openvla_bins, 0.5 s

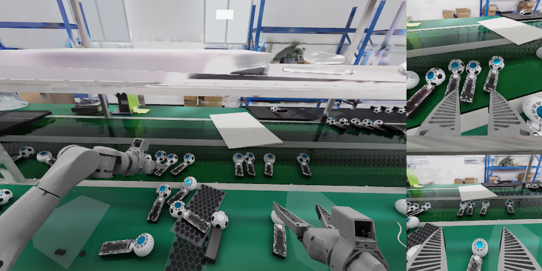R 282 217 495, 2 -13 99, 100 5 -1, 119. L -223 143 797, 20 20 96, 96 15 -23, 64. Base. Camera 632, 2 -87 -49

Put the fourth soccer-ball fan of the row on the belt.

128 128 128 128 128 128 253 134 159 85 128 121 124 139 128 128 128
